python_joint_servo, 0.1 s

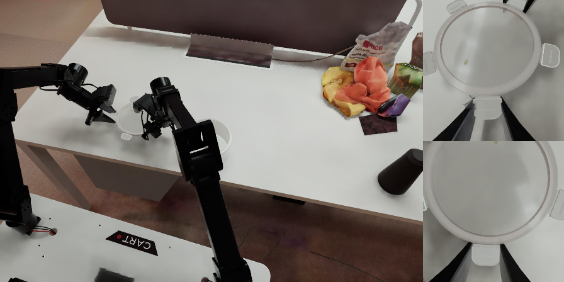R joints 40 138 118 -48 -13 -27, 412 70 34, 13 40 -91, 93 -36 -3, 34. L joints 7 119 83 -46 39 79, 419 249 34, 16 -61 -78, -96 -27 1, 34. Camera -138 -290 832, 56 17 -81, 29 -96 0
right.servo_j([0.702, 2.407, 2.062, -0.839, -0.222, -0.480])
right.gripper.move(0.034)
left.servo_j([0.123, 2.079, 1.454, -0.811, 0.675, 1.377])
left.gripper.move(0.034)

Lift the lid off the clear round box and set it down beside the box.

right.servo_j([0.704, 2.433, 2.028, -0.765, -0.213, -0.479])
right.gripper.move(0.000)
left.servo_j([0.132, 2.117, 1.430, -0.760, 0.683, 1.404])
left.gripper.move(0.000)
